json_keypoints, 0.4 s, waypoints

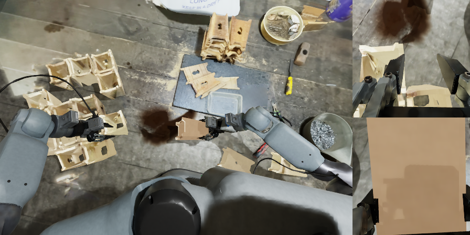R 241 134 153, -20 68 -70, 98 20 -8, 71. L 139 499 257, 16 -50 -85, -88 -46 11, 43. Camera 86 226 1069, 21 2 -98, 21 -98 3
{"right": {"points": [265.1, 52.1, 237.8, 197.1, 125.1, 157.2, 285.7, 143.0, 149.6]}, "left": {"points": [120.6, 559.5, 359.4, 111.6, 484.6, 260.9, 167.1, 513.6, 253.8]}}

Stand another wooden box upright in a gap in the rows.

{"right": {"points": [290.5, 93.5, 264.9, 230.8, 178.0, 199.2, 278.1, 190.6, 191.2]}, "left": {"points": [157.7, 476.1, 363.2, 151.9, 377.3, 288.1, 209.9, 402.9, 277.5]}}
